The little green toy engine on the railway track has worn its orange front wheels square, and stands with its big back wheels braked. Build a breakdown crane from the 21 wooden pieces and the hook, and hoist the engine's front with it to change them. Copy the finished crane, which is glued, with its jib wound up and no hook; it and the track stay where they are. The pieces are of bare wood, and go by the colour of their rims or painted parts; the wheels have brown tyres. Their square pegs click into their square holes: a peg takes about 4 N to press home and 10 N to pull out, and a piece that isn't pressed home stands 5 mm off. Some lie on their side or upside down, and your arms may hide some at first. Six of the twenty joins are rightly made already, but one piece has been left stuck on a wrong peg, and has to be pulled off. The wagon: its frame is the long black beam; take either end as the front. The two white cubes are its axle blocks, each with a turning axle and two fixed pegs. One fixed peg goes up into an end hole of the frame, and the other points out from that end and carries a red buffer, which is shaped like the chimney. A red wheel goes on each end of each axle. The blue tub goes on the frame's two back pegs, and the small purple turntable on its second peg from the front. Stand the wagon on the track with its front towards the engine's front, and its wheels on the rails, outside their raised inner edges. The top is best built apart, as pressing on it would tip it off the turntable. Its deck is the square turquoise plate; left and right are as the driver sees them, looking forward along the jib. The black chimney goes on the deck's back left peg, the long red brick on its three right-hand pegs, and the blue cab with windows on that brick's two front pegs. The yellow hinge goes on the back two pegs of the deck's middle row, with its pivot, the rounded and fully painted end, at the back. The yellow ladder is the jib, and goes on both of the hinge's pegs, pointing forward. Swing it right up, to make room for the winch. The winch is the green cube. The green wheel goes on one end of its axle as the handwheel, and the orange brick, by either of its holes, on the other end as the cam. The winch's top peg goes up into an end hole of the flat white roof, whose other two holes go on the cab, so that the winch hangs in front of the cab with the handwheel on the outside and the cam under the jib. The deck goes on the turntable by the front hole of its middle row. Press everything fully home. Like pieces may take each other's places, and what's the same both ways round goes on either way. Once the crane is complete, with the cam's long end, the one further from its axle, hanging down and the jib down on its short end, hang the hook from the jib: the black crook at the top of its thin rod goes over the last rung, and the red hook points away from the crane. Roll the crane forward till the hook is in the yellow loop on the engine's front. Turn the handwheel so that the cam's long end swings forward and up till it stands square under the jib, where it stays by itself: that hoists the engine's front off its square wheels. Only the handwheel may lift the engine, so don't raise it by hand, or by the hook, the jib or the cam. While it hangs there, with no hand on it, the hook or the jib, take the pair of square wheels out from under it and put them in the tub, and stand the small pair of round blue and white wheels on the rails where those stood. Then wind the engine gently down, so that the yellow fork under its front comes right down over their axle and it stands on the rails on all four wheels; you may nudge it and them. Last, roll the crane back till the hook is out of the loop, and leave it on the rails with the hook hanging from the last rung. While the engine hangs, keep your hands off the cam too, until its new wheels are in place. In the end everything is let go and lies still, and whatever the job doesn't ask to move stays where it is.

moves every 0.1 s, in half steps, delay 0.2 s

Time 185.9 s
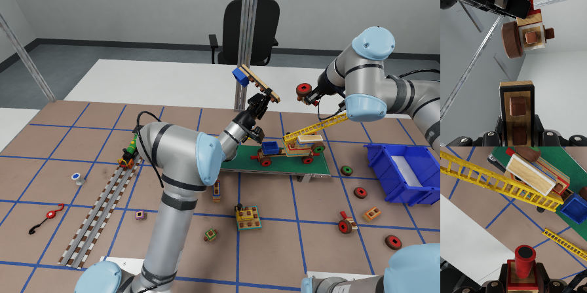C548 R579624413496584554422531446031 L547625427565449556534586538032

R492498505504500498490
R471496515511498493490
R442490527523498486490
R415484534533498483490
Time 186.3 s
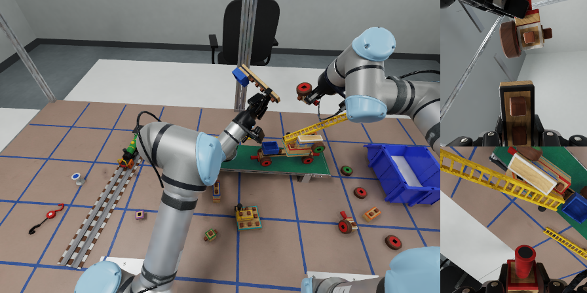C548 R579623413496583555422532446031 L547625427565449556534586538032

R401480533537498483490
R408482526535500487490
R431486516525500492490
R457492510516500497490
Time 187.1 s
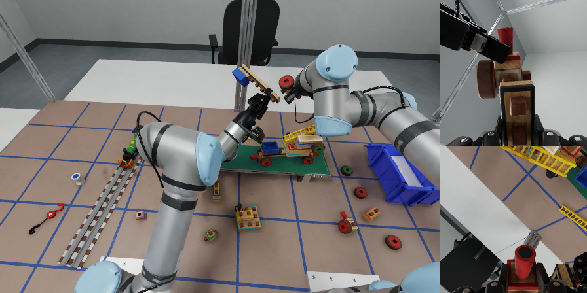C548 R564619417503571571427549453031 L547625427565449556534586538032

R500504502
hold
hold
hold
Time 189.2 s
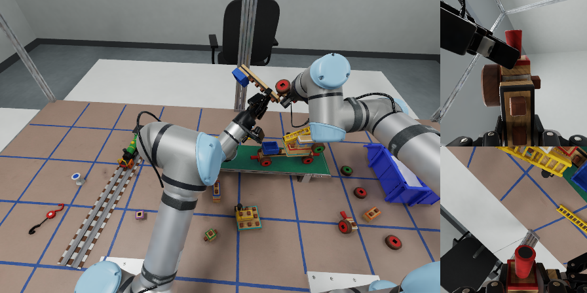C548 R562623417502570571427550453031 L547625427565449556534586538032

R496502498
R496500498
R496500500
R494498501
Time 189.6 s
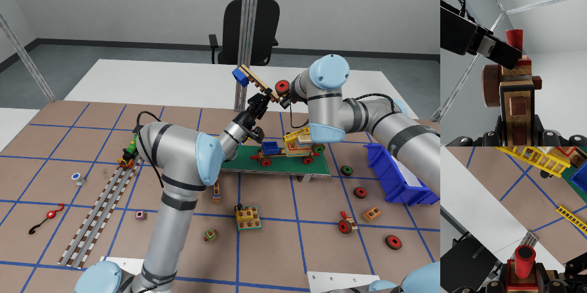C548 R562624417502570571427550453031 L547625427565449556534586538032

R494498501
R496500498
R496498498
R498500496
R498500496
R500502498
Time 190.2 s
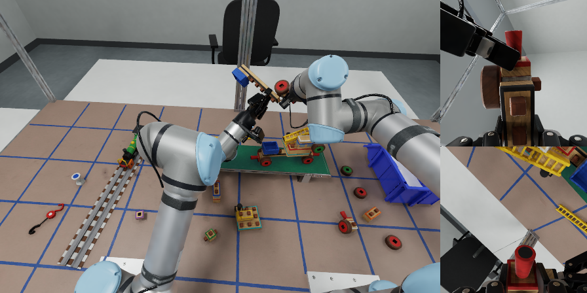C548 R561623417502570572427550453031 L547625427565449556534586538032

R500504498
R500502498
R498502498
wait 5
R498500498
R498502498
R496502496
R496502498
R496502496502502500490
R496504496502504502490
R496504496
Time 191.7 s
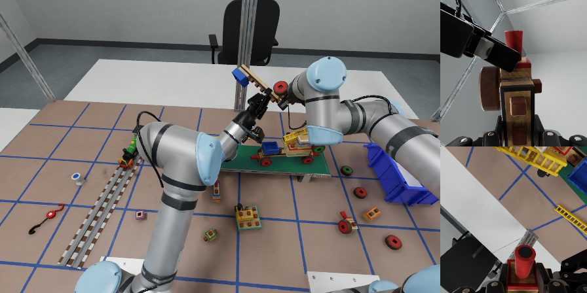C548 R560624416502570572427550453031 L547625427565449556534586538032

R494506497502506502490
R496504496
R494504497
R494506499
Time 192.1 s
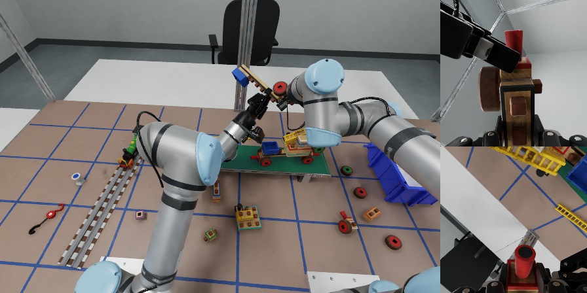C548 R560624416503569572426550455031 L547625427565449556534586538032

R494506499
R494506499
R496506500
R496504500
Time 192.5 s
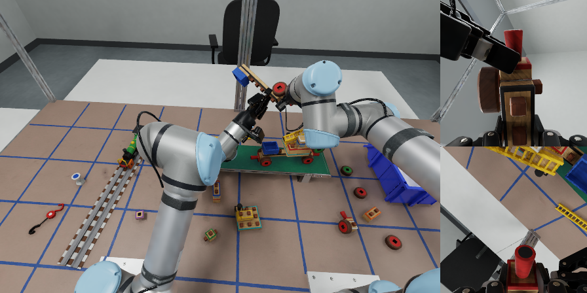C548 R559625415504569572426550456031 L547625427565449556534586538032

R496504500
R496504500
R496504500
R498504500
R498504500
R498504500
R498504500
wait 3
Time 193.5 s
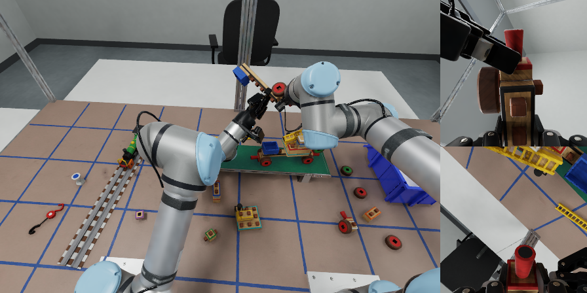C548 R559625415504569573425551457031 L547625427565449556534586538032

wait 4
R500502498500500500517
R502502498500500500517
R502502498500500500517
R502500498500500500517
R502500498500500500517
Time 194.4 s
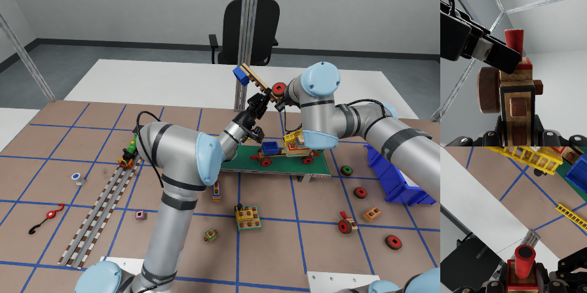C548 R559625415504569573425551457031 L547625427565449556534586538032

R502494498
R503486488
R502478480
R500478478
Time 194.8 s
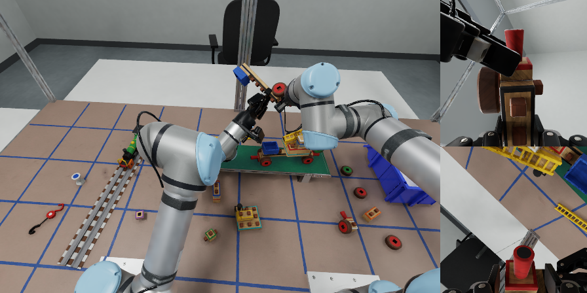C548 R559625415504569573425550457048 L547625427565449556534586538032

R500474474
R499472472
R500474474
R499470472500500500525
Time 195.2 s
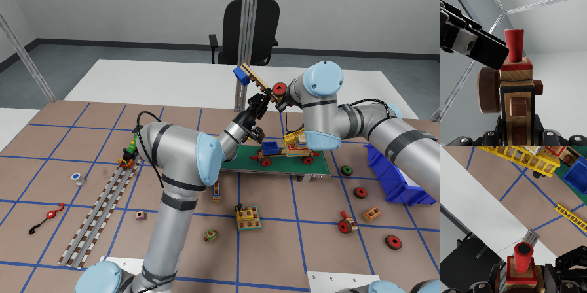C548 R559623413504569573425551457048 L547625427565449556534586538032

R497468470500500500525
R497470472500500500525
R498476480500500500525
R499482486500500500518
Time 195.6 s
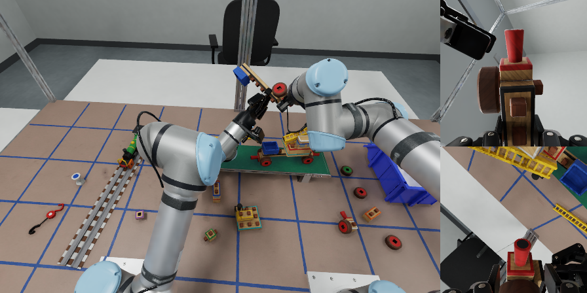C548 R559620409504569572425550456051 L547625427565449556534586538032

R499488492
R500492496
R500494498
R500496500
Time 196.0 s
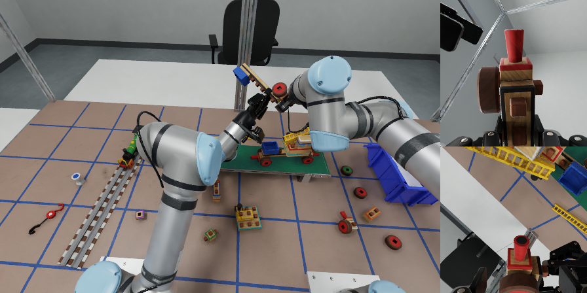C548 R558618407504569572426550456073 L547625427565449556534586538032

hold
hold
hold
hold
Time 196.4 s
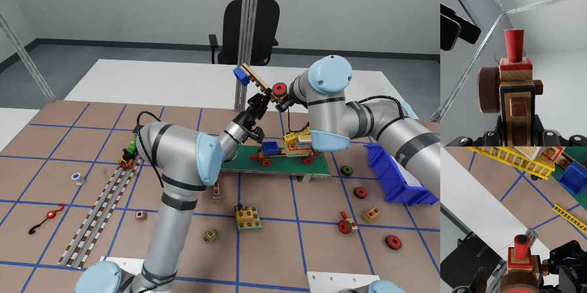C548 R558618407504569572425550456073 L547625427565449556534586538032

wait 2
R524510496498506504500
R581532485491522513500
R650560466484544526500
R708588445477564536500
R723598430476574540500
R675580440481560532500
R636566446484548526500
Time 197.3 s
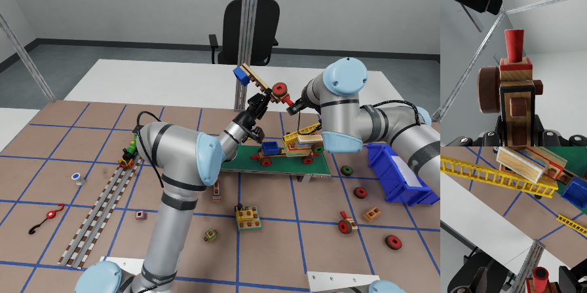C548 R572623404508573568416542466073 L547625427565449556534586538032

R585544462491532517500
R552528477495520511500
R529516487497510506500
R518508494498506504500
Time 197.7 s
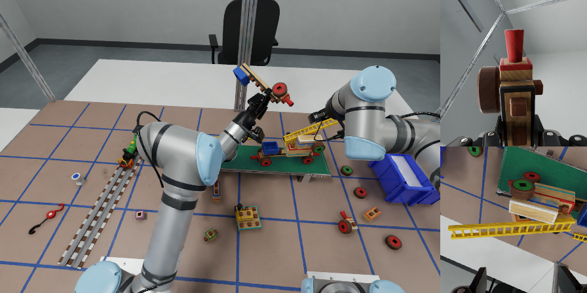C548 R590631397513579560406529483073 L547625427565449556534586538032

R510506497
R508504497
R504504498
R502502500
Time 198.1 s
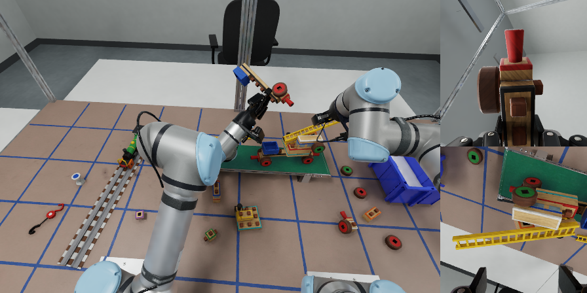C548 R593632396514579559405527485073 L547625427565449556534586538032

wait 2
R502504502500502500500
R515516507496508504500
R531538513495520511500
R554564519492534519500
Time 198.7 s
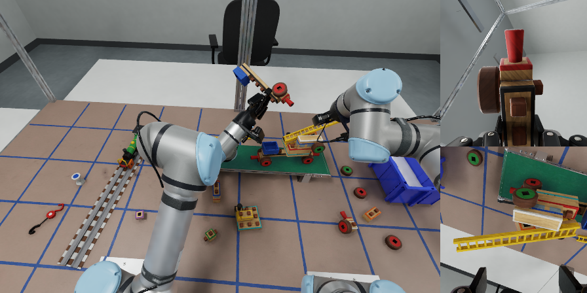C548 R593633396514580559405527486073 L547625427565449556534586538032

R576590523488550527500
R597616523485566533500
R616638522484580540500
R634656516480592544500
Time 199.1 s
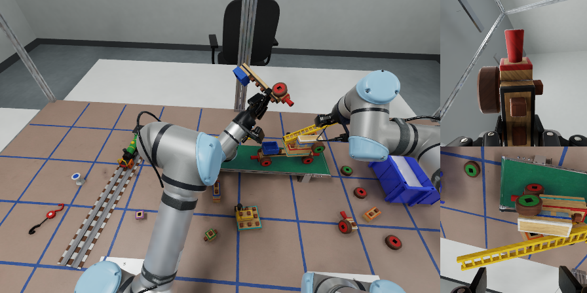C548 R599639398515582554402520498073 L547625427565449556534586538032

R647672507480604548500
R656684494478612550500
R661692479478620550500
R662696465478624548500
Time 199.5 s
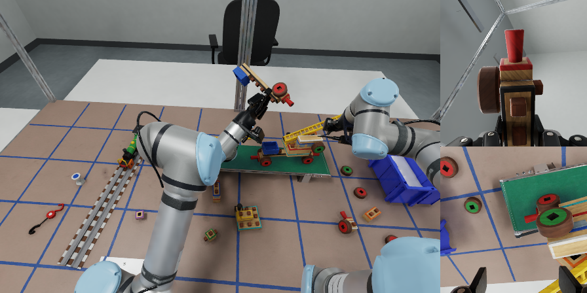C548 R614657400518589542405504533073 L547625427565449556534586538032

R656696452478626546500
R649690440478626544500
R636682429478624540500
R624670425477618536500
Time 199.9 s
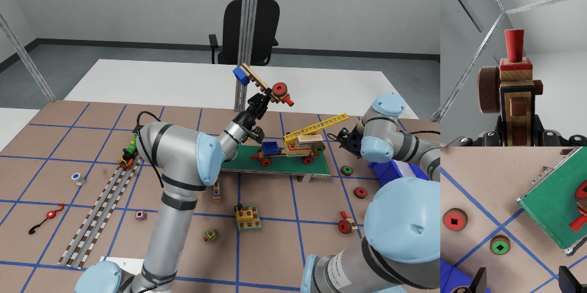C548 R633680397515596524434491575073 L547625427565449556534586538032

R607656422479610532500
R589638424480600528500
R574616431482586524500
R555592441486570517500
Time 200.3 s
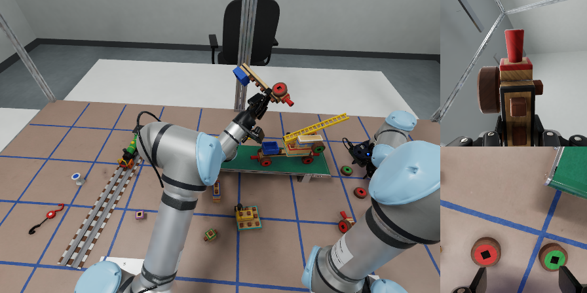C548 R649701388508599509479492598073 L547625427565449556534586538032

R538568456489550513500
R524544472493532509500
R513526485494518505500
R507514491498510502500
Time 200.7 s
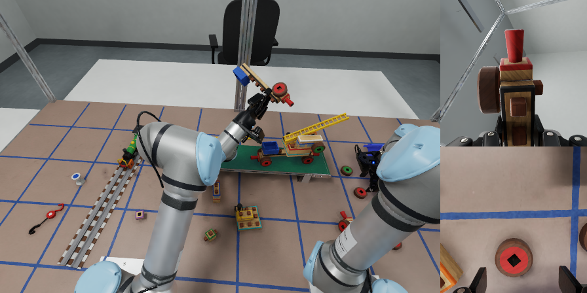C548 R656713381502600502511498599073 L547625427565449556534586538032

R504506496
hold
hold
hold
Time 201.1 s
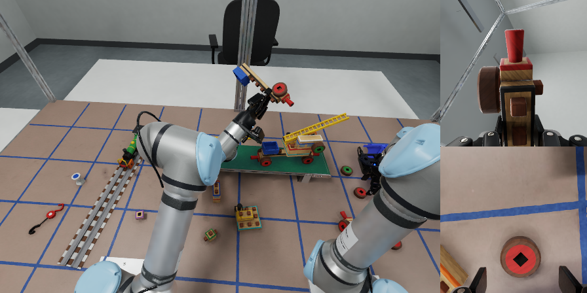C548 R658715380500600500517500599073 L547625427565449556534586538032

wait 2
R498512502
R498524500
R498530500
R498538500
R498542500
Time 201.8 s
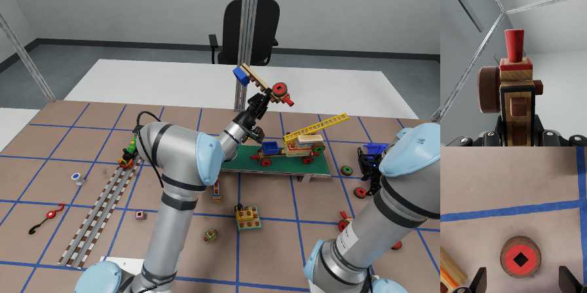C548 R658716380500600500517500599073 L547625427565449556534586538032

R498538500
R498538500
R498536500
R498536500
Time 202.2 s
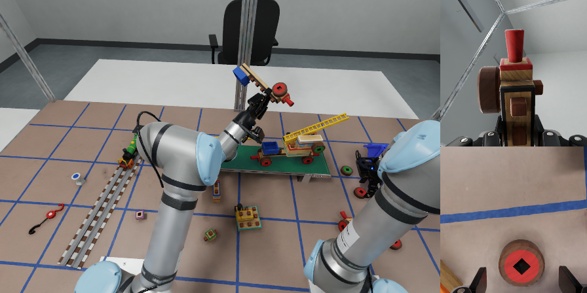C548 R658721380500600500517500599073 L547625427565449556534586538032

R498528500
R498524500
R498520500
R498516500
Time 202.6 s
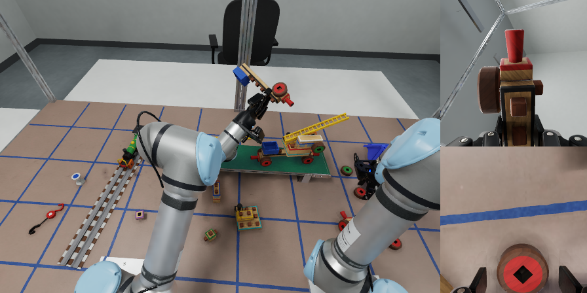C548 R658725380500600500517500599073 L547625427565449556534586538032

R498514502
R498510502498500500460
R498506502498500500460
R498504500500500500460
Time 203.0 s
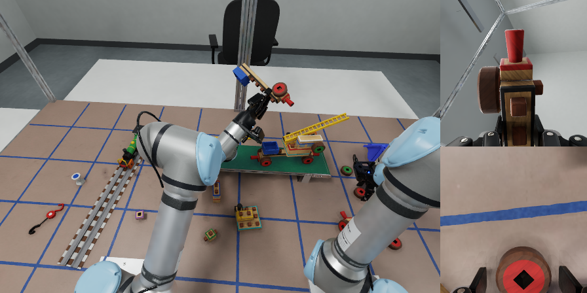C548 R658727380500600500517500599073 L547625427565449556534586538032

hold
R498500502500498500460
R498500502500498500460
R498500500500498500460
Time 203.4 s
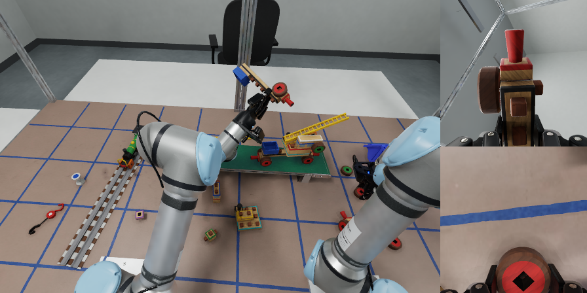C548 R658728380500600500518500598052 L547625427565449556534586538032

R498500500500500500460
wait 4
R498494500
R498490500
R498478500
R500466500
R502468502
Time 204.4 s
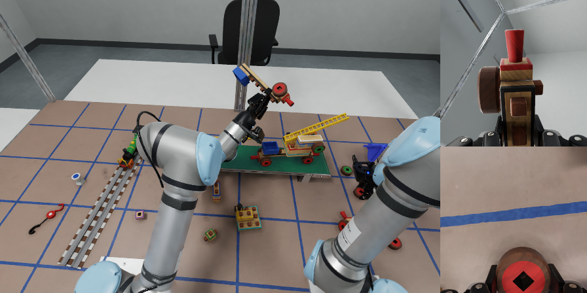C548 R658728380500600500517500598052 L547625427565449556534586538032

R502462502
R502458502
R502464502
R502472502
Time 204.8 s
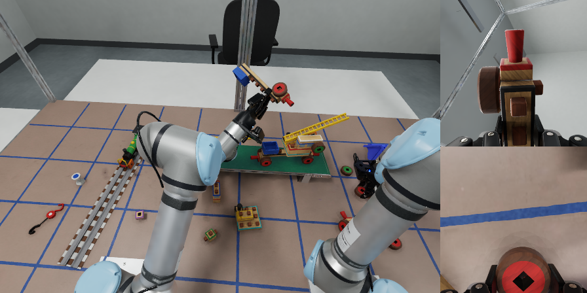C548 R657724379500600500517500598052 L547625427565449556534586538032

R502482502
R502488502
R502492502
R502496502
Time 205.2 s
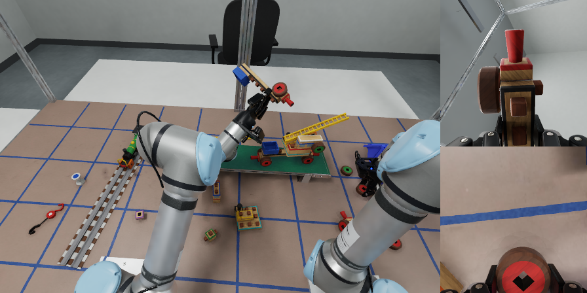C548 R657721379500600500517500598052 L547625427565449556534586538032

hold
hold
hold
hold
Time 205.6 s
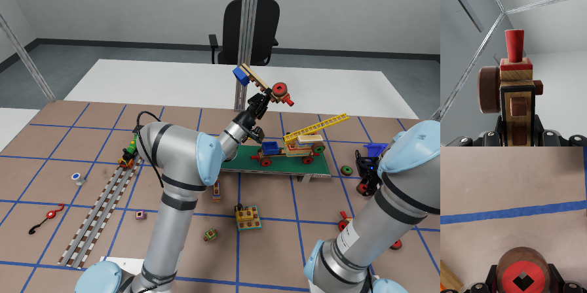C548 R658720380500600500517500598052 L547625427565449556534586538032

L504500500496502498490
L510498495486506495490
L519494486471512491490
L530492475452518484490
L541492464434526478490
L550496451415530472490
L555504437401532467490
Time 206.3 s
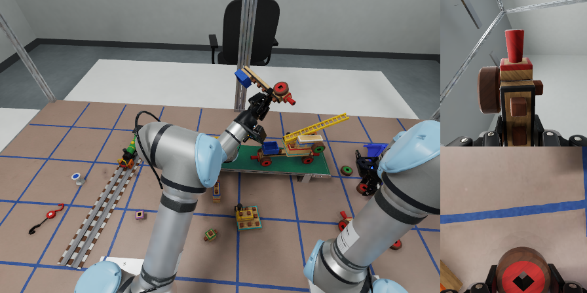C548 R658720380500600500517500598052 L549624425566453558539588528032

L555514423390532464490
L552526409384528462490
L545538398382524462490
L538548388384518464490
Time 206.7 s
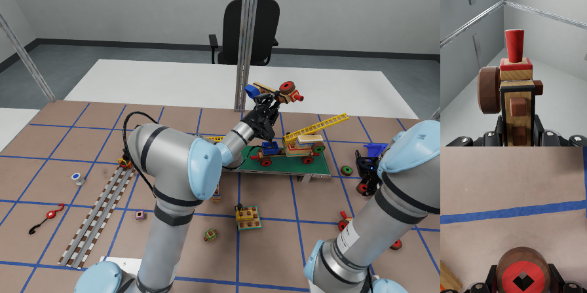C548 R658720380500600500517500598052 L556624419569468565551585487032

L528556385388514466490
L520560388397508471490
L511560397409504474490
L506554411426500481490
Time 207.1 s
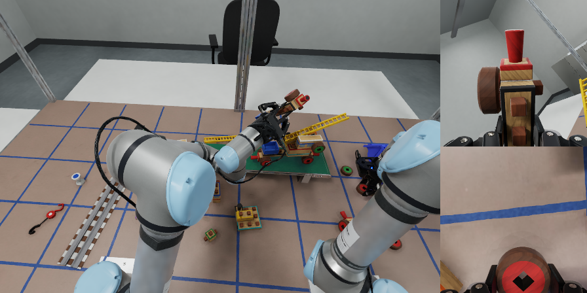C548 R658720380500600500517500598052 L560629406572490569559560447032

L502542432447500487490
L500528454465500491490
L499516472480500496490
L499510484490500497490
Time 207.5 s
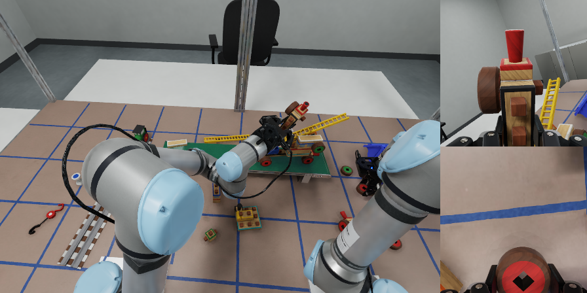C548 R658720380500600500517500598052 L562635396573506568563534430032

L499504492
L500502496
hold
L504506498496500498490
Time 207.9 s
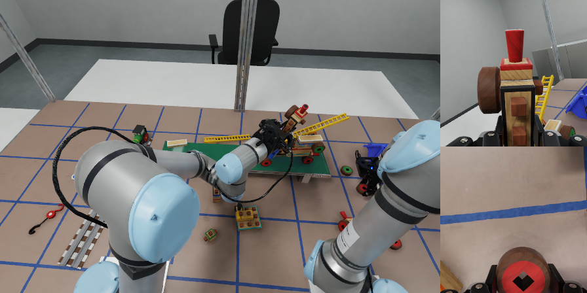C548 R658720380500600500517500598052 L561637393573509568563529428032

L509518493486498497490
L521540484471498495490
L532564473455494492490
L543590460439492487490
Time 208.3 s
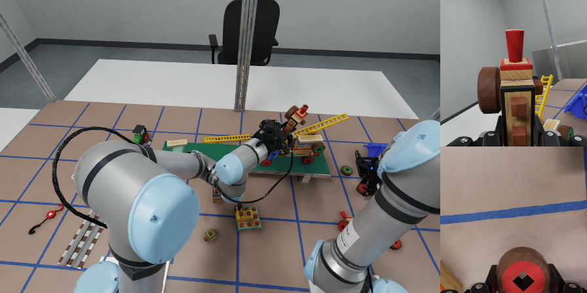C548 R658720380500600500517500598052 L562638393573510568564527428032

L551612445426488487490
L556632431414482486490
L555650419408476486490
L552660407405470489490
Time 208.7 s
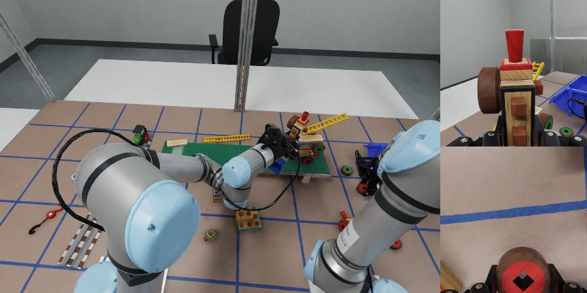C548 R658720380500600500517500598052 L566647388572522566567507426032

L543664396407464490490
L534662390411462494490
L524654389417460497490
L514640392428460501490
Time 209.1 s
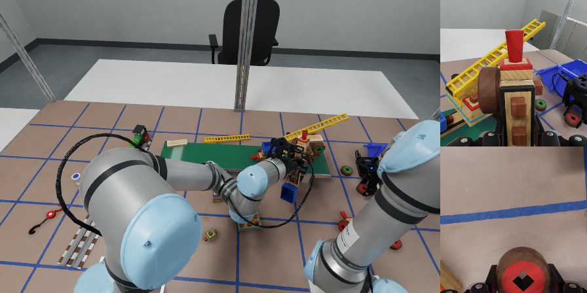C548 R658720380500600500517500598052 L573665378566543561574475437032

L505622403438462504490
L501600418452468504490
L496574438466476505490
L496548460478484504490
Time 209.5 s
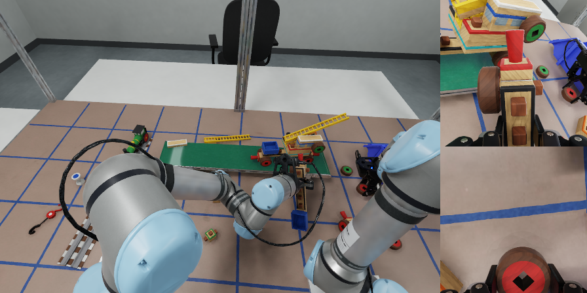C548 R658720380500600500517500598052 L575682365557561554582458461032

L498530478488490503490
L499516490494494501490
L500510496
L500506498
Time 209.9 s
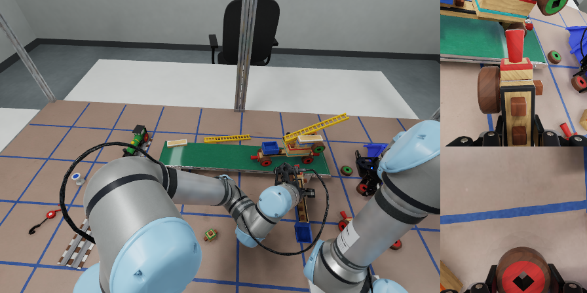C548 R658720380500600500517500598052 L575688359552568552585456473032

L500504500
hold
hold
R492498497500502504490
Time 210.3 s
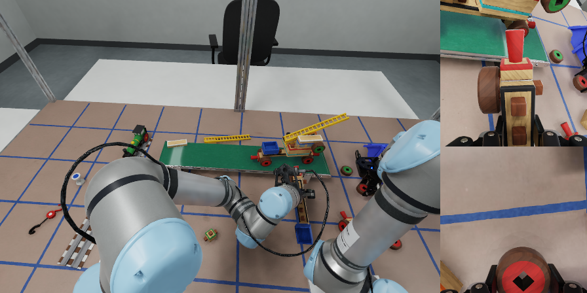C548 R658720380500600500517500598052 L575689359551569552586455474032

R471496487499510512490
R437492474496522524490
R396484455494538541490
R356472441489556555490
R319456428482572570490
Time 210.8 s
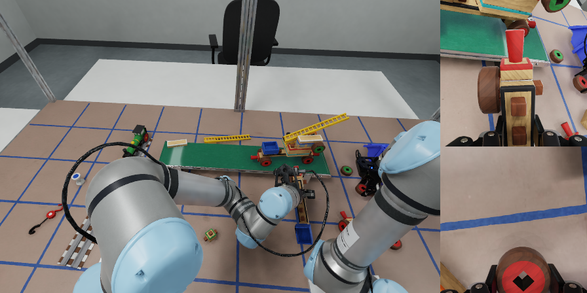C548 R655720379496600500521501598052 L575689359551569552586455474032

R290436423475586581490
R270414422466598589490
R262394427458606594490
R316412446464582574490
